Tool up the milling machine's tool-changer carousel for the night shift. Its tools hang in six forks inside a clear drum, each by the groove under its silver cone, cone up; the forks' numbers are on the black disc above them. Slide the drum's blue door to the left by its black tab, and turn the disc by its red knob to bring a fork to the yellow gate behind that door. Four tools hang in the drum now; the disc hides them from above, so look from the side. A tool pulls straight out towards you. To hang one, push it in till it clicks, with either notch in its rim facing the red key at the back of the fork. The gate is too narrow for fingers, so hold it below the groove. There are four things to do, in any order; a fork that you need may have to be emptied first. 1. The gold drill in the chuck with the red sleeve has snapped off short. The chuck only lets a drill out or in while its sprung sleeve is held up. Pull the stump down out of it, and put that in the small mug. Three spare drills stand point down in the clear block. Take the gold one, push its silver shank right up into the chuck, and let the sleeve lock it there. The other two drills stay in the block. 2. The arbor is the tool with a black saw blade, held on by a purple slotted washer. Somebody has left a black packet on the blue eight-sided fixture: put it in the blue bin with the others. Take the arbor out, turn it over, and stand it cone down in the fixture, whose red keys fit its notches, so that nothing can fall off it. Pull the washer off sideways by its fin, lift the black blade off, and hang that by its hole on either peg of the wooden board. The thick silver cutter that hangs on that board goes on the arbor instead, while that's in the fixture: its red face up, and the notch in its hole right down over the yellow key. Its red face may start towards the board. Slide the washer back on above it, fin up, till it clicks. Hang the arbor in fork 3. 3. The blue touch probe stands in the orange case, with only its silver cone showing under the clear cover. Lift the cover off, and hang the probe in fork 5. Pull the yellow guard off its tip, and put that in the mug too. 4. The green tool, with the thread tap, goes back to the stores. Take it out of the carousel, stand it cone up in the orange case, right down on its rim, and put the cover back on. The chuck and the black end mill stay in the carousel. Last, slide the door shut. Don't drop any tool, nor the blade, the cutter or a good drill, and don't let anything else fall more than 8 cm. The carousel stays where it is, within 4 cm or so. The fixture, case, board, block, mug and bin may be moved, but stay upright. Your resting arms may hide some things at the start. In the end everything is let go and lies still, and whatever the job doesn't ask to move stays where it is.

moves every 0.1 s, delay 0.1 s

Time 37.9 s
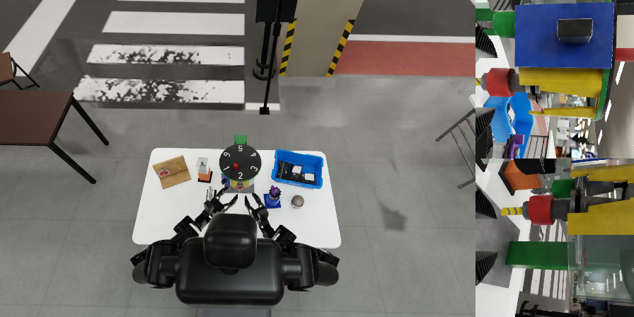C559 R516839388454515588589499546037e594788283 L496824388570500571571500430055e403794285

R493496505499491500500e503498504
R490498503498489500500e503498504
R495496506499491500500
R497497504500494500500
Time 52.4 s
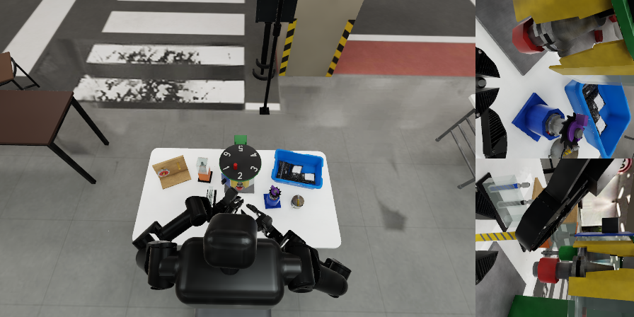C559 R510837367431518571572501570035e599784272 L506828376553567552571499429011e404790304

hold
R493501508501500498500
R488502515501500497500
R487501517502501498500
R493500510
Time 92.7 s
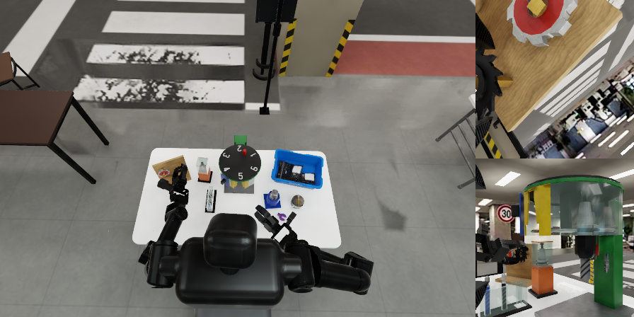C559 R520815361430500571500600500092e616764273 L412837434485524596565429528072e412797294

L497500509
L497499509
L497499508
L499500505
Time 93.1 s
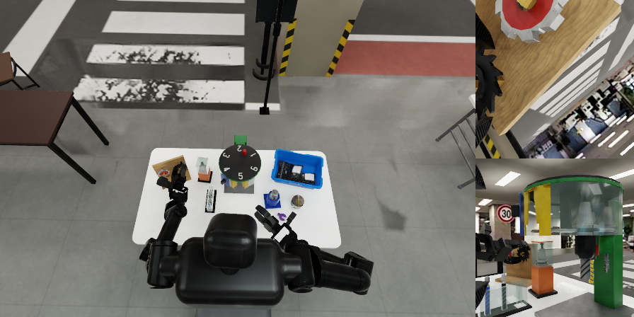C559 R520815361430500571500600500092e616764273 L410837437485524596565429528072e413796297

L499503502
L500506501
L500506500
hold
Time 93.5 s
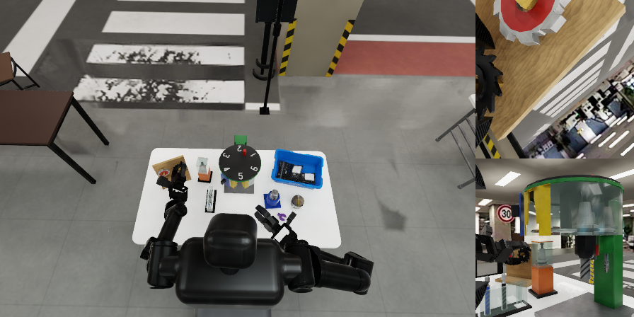C559 R520815361430500571500600500092e616764273 L410839437485524596565429528072e413796298

hold
hold
hold
L501499500500499500521
L501499500500499500521
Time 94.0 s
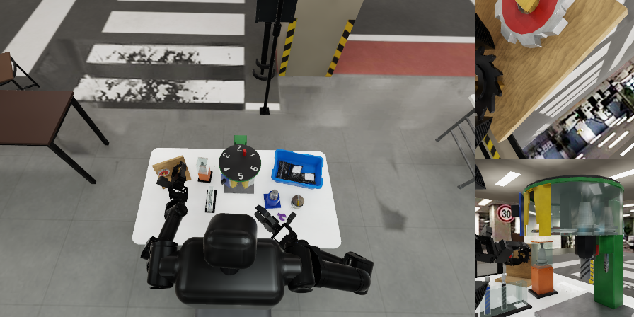C559 R520815361430500571500600500092e616764273 L410839437485524596565429528074e414796298

L501500501500500500518
L500500500500500500509
L501498490
L502496479
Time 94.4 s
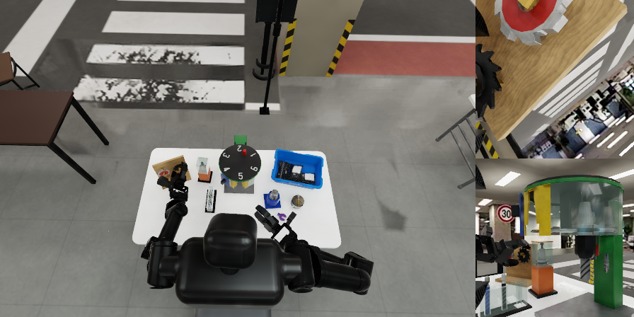C559 R520815361430500571500600500092e616764273 L411838435485524596564429528093e413797295

L502495474
L502495474
L491496477
L479499479500501499500
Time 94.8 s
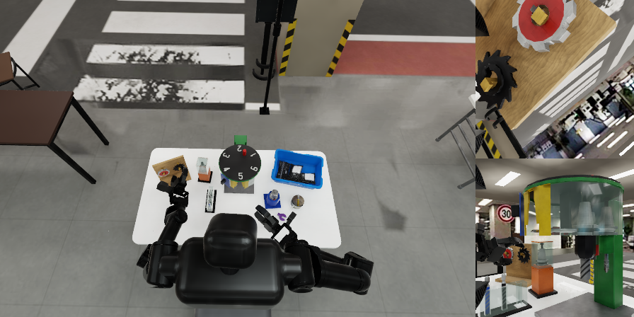C559 R520815361430500571500600500092e616764273 L411836427485524596564429528093e409797288

L471500483
L471501486500501500500
L473501488
L475501490
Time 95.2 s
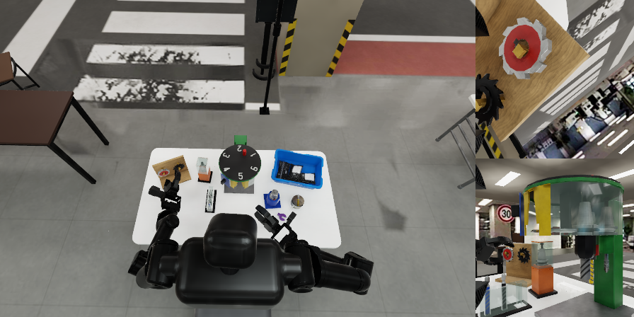C559 R520815361430500571500600500092e616764273 L400836421487524596564428527093e403795282

L481501493
L489501496
L491501496500501500500
L491501496
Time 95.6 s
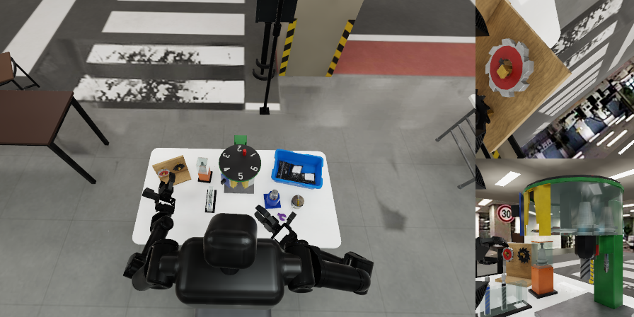C559 R520815361430500571500600500092e616764273 L395836419488524596564428526093e399793279

L488501496
L491501496
L491502496
L492501496
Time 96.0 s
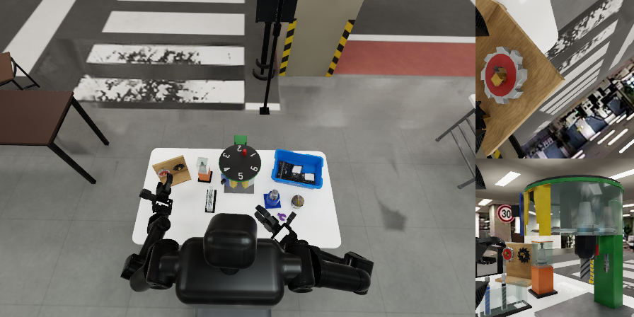C559 R520815361430500571500600500092e616764273 L392836418488524596564428526093e398792278

L492501496
L494501497
L497501499
hold
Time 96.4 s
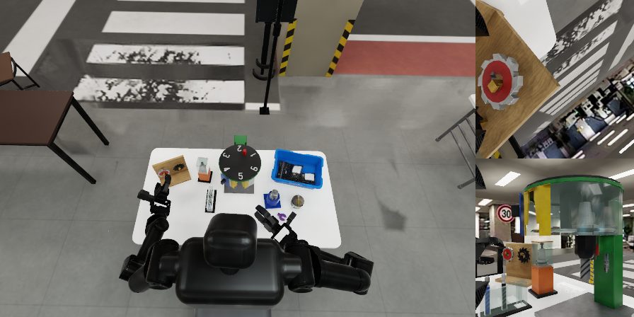C559 R520815361430500571500600500092e617763273 L390836417488524596564428526093e397792278

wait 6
R508502489 L498501508
R516504478 L498503516500498500500
R512505483515500483500 L499503521
R503503493530500467500 L501505522
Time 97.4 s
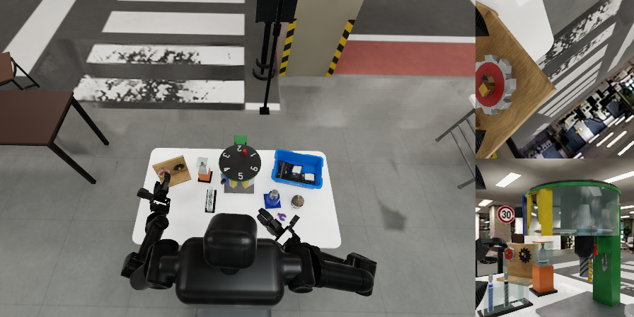C559 R525816356430500571511599510092e618762271 L389838421486524596564428527093e398792283

R499501499535500464500 L499504519
R500503499535500463500 L500503516
R501503499535501462500 L501502511
R501502500535501463500 L502501507
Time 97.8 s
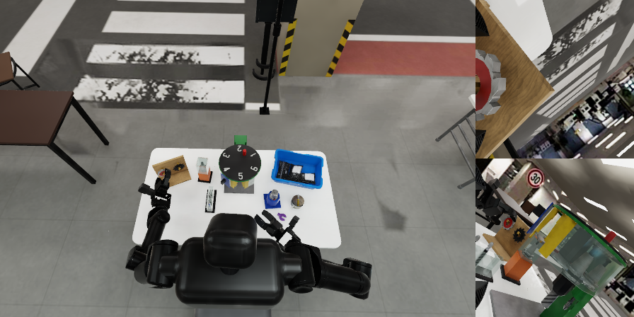C559 R524816355430500571557560556092e615766269 L388839428486524596564428527093e401793289

R501503500535500463500e493510495 L502501503500500500465
R503502503536500462500e496506496 L503501501500500499465
R505502504536501462500 L502500500500500500469
R504501503536501462500 L502500500500500500483
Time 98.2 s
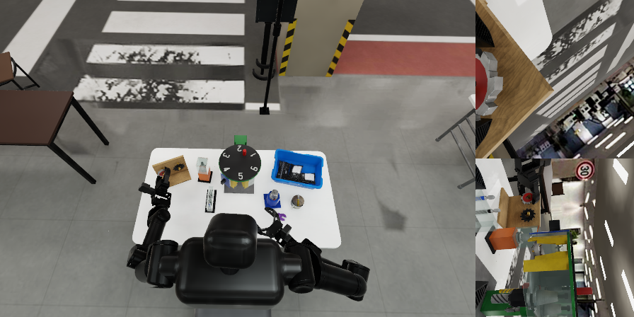C559 R524816355429500571570487570092e614768268 L388839428486524596564428527072e401793290

R503501503536501462500 L501501500500500500487
R502499503536500462500 L501501500500500500487
R501497502536500462500 L501496500500500500487
R500496501536500463500 L501492500
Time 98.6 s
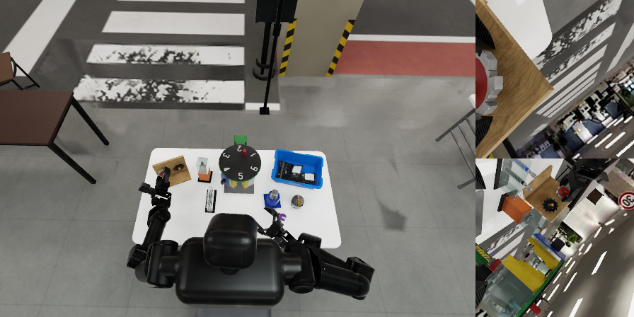C559 R525817356430501571537415537092e616764268 L388839428486524596564428528072e401793288

R499497500536500463500e501496490 L505493490
R500498500536500463500e498500488 L507495479
R493496512520501480500 L510499473
R484494523505502496500 L510499473
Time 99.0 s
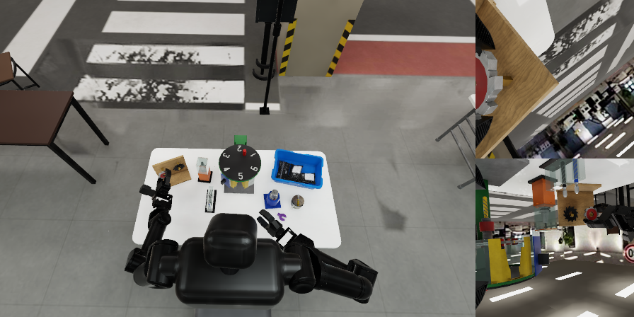C559 R524816357430501572500400501092e616764266 L391837422486524596563428528072e400793283

R488494518 L518497478501504503490
R496498506 L526494482501507505490
L531493484502509506490
L531494485502509506490
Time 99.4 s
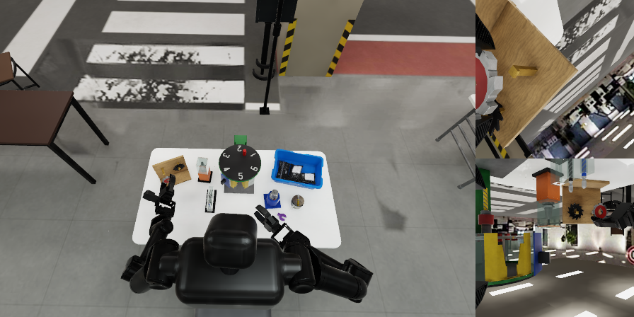C559 R521814362431499572501400500092e613768267 L401836414492522597570431521072e398792276

L531495485501509506490
L532493485502508506490e499499487
L532493486502508506490e501499488
L533495486501508506490
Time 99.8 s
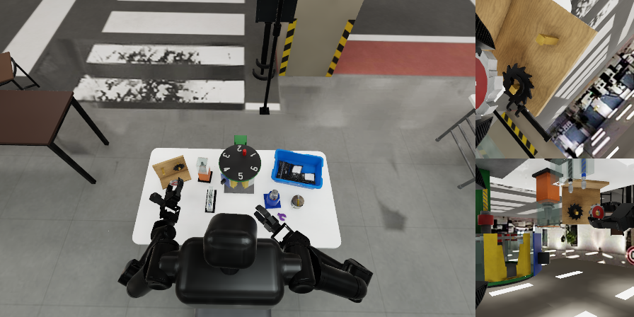C559 R521815362431500572501400500092e613768267 L416834408503520598578439510072e397791270

L532493486501509506490
L532493486502509506490
L532494487502509506490
L533494487501508505490
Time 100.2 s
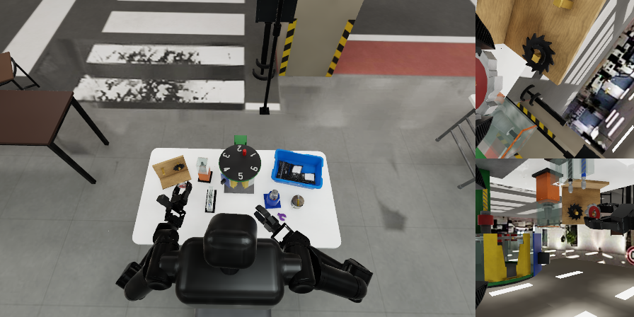C559 R521815362431500572501400500092e613768267 L427832403512519597584445500072e396790268

L533493487501508506490
L534493487502509506490
L533494487502509506490
L532494487501509506490
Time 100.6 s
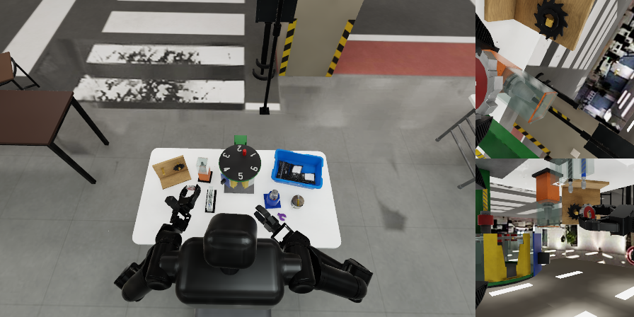C559 R521815362431500572501400500092e613768267 L440829399522519596588453490072e394789267

L533494487501509506490
L533493488502508506490e501500498
L534493488502508505490e502501498
L533492488502508505490
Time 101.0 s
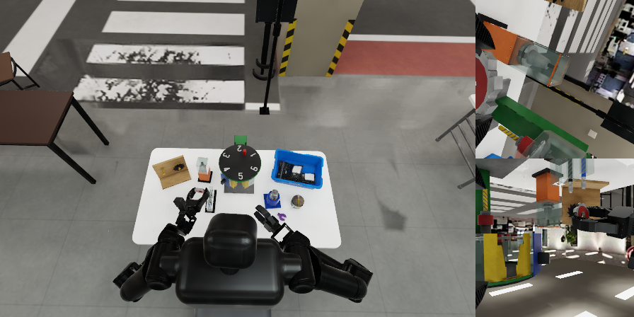C559 R521815362431500572501400500092e613768267 L455827393532520593590462477072e394788267

L533493488501509505490
L533492489502509505490
L533491490502508506490
L534492489502508506490
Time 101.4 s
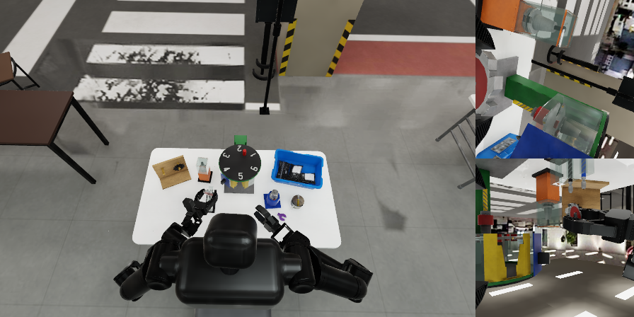C559 R521815362431500572501400500092e613768267 L469825389541522589589470466072e394789269

L534490489502509505490
L533492489502509505490
L533491489502508506490
L533491489502508506490
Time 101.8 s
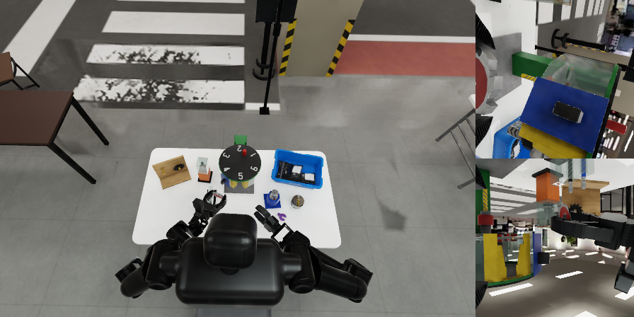C559 R521815362431500572501400500092e613768267 L482823384549525584587478455072e394789272

L534490489502509505490
L534491489502508505490e509506507
L534490489502508505490e510507507
L534490489502508505490
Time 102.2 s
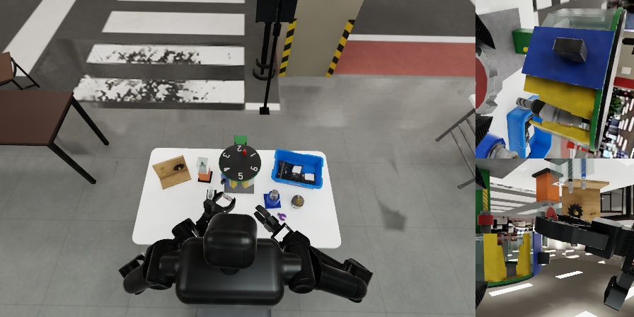C559 R521815362431500572501400500092e613768267 L496821379556528578583486445072e397791276

L533490489502508505490
L534490489502509505490
L521492494502505503490
L518493495502504502490
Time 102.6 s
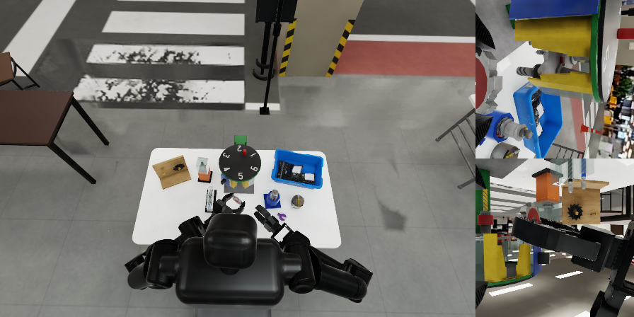C559 R521815362431500572501400500092e613768267 L506819376561530573578493438072e400793280

L520496492501505503490
L521493492501506503490
L512493497501503502490
L510494498501502501490
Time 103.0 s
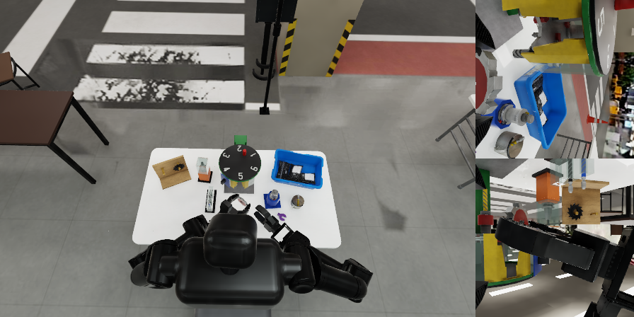C559 R521815362431500572501400500092e613768267 L512818374564532570575496434072e402794283

L511496497501503501490
L511496496501503501490
L509496497501502501490
L509496497501502501490
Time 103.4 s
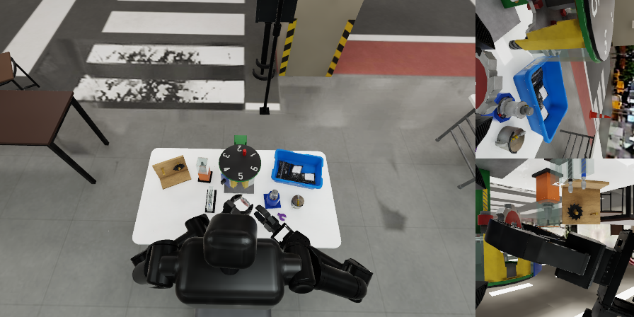C559 R521815362431500572501400500092e613768267 L516818372565533568573498431072e404795285

L508496498501502501490
L508496498501502501490
L507496498
L505496499
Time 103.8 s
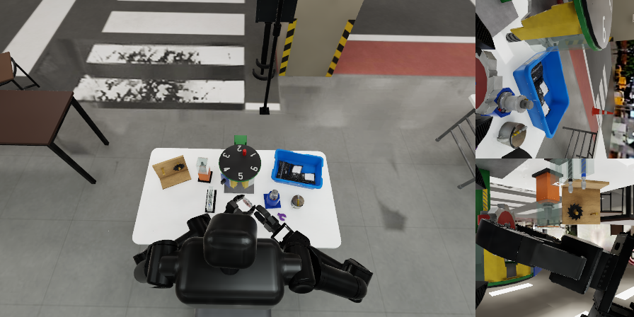C559 R521815362431500572501400500092e613768267 L518817371566534567571499430072e405795286

L502497500
L501497501
L500498501
L500498500
hold
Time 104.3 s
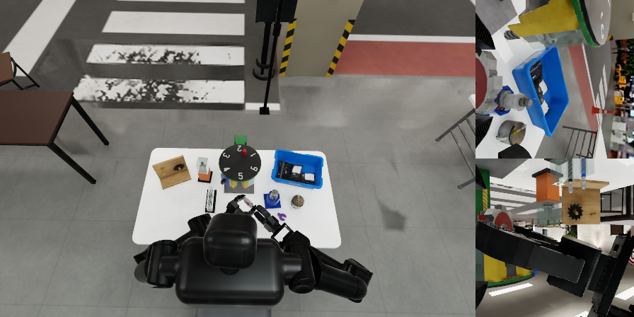C559 R521815362431500572501400500092e613768267 L519817371566534567571499429072e405796286

hold
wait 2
R493500506500498500500
R486501513500497501500
R485500516
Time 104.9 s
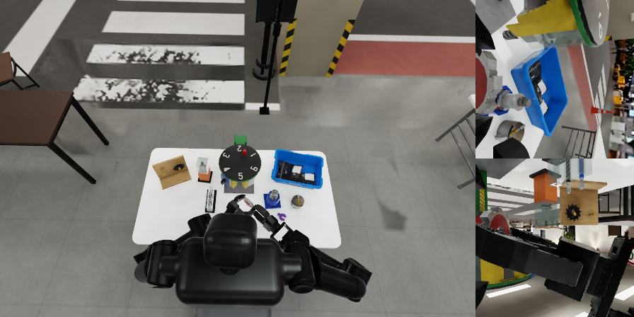C559 R517815365429499571501400500092e611771268 L519816371567534567571499429072e405796286

R487500513501499500500
R489499510
R495499506
R496500505
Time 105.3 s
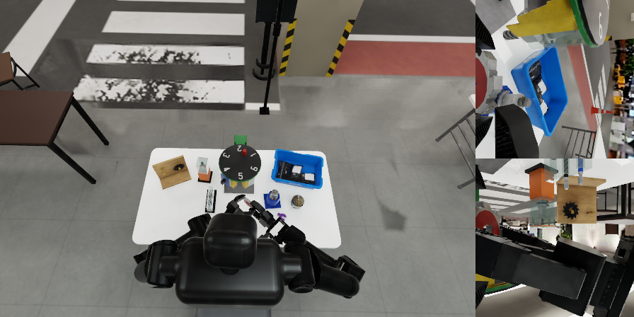C559 R514815368429499570501400499092e609775271 L519816371567534567571499429072e405796286

R495501505
R494500506
R495500505
R495500505
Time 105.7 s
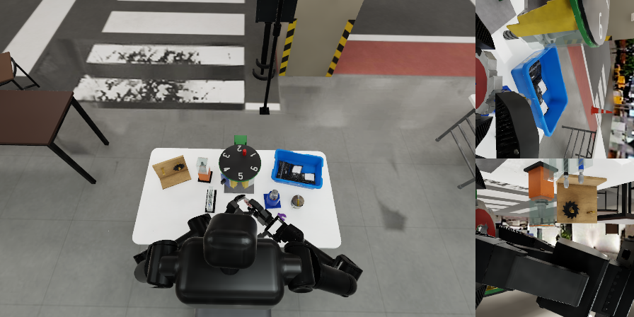C559 R512815370429499570501400500092e607777272 L519816371567534567571499429072e405796286

R495500505
R497500504
R499500501500499500468
R500500500500499500468
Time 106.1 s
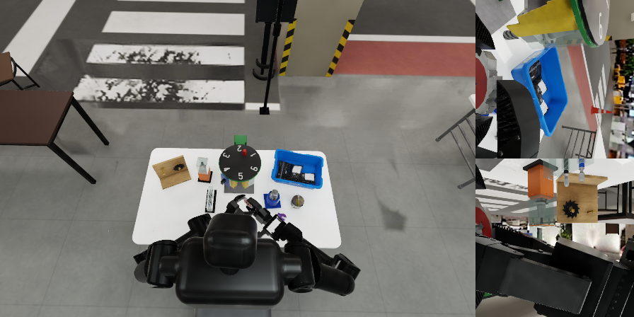C559 R510815371428499569501400499081e606778273 L519816371567534567571499429072e405796286

R500500500500500500473
R501500500500501500487
R501500500500501500489
R500500500500500500489
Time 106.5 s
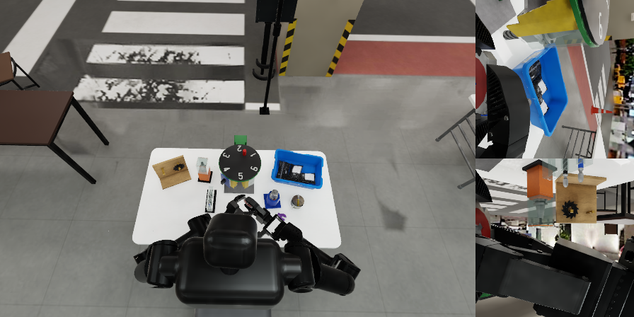C559 R510815371428499570501400500072e606778273 L519816371567534567571499429072e405795286

R500500501500500500489
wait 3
L500500500500501501521
L500499500500501501521
L500499500500500500518
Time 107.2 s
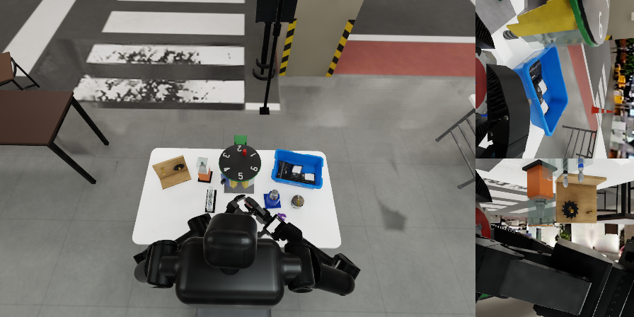C559 R510815371428499570501400500072e606778273 L519816371567534566570500429082e405795286

L500501501500500500509
L493498494
L486494488
L483492484
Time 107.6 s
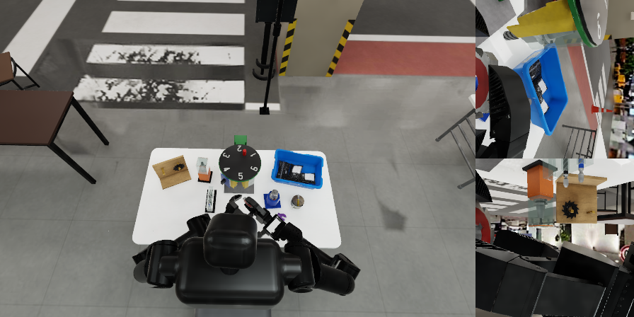C559 R510815372428499570501400500072e606778273 L516815369567534566570500429092e402794285

L484491483
R507502501498504508490 L477495495501495499500
R513504503497508515490 L470499507502491499500
R515508502496509516490 L468504514502490499500
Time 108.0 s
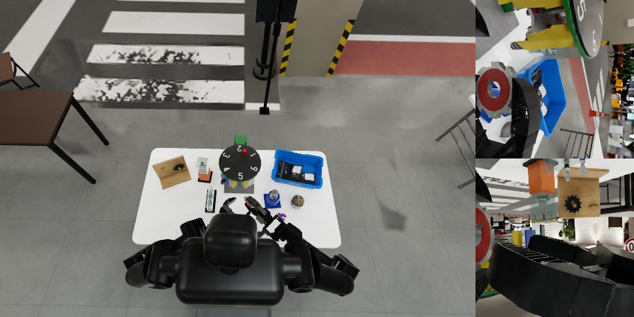C559 R513816372434491575515401502072e603780271 L506813368562531572576500435092e395790279

R515507502496509516490 L470504518502491499500
R516507502496509516490 L470507520501491500500
R516508502496509516490 L471506521501492499500
R516507503496510516490 L472506522502492499500
